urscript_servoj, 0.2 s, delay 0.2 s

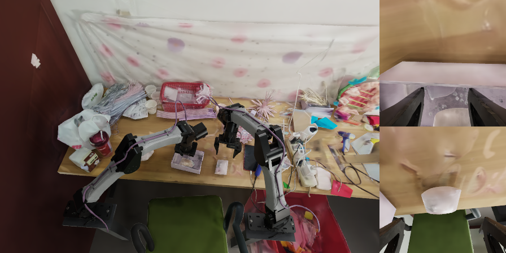R joints 27 130 106 -88 -14 34, 295 -206 83, -43 6 -90, -18 -98 2, 78. L joints -55 146 132 -71 -6 -44, 309 -7 45, 13 0 -99, -18 -98 -3, 44. Camera -184 -32 997, 57 1 -82, 6 -100 3
servoj([0.4651, 2.2666, 1.8521, -1.5332, -0.2465, 0.5980]) # right
rq_move(34) # right
servoj([-0.9560, 2.5544, 2.2977, -1.2343, -0.1123, -0.7731]) # left
rq_move(131) # left

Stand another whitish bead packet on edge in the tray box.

servoj([0.4582, 2.3001, 1.8919, -1.6033, -0.3065, 0.5408]) # right
rq_move(36) # right
servoj([-0.9457, 2.4346, 2.4029, -1.4188, -0.1003, -0.7328]) # left
rq_move(133) # left
